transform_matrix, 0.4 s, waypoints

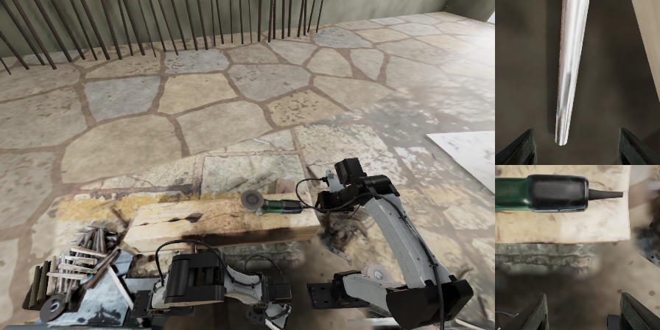R 241 -258 361, 29 16 -94, 3 -99 -16, 47. L -40 -26 82, -23 -7 -97, -88 43 18, 54. Camera -102 43 1002, 65 -4 -76, -4 -100 2
right matrix: 0.956 0.028 0.291 0.241 -0.020 -0.987 0.161 -0.258 0.292 -0.160 -0.943 0.361; gripper: 0.047
left matrix: -0.407 -0.884 -0.231 -0.040 -0.899 0.433 -0.074 -0.026 0.165 0.177 -0.970 0.082; gripper: 0.054

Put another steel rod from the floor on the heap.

right matrix: 0.956 0.030 0.291 0.241 -0.019 -0.987 0.162 -0.258 0.292 -0.160 -0.943 0.361; gripper: 0.048
left matrix: -0.506 -0.830 -0.233 -0.049 -0.832 0.542 -0.123 -0.044 0.228 0.131 -0.965 0.072; gripper: 0.055
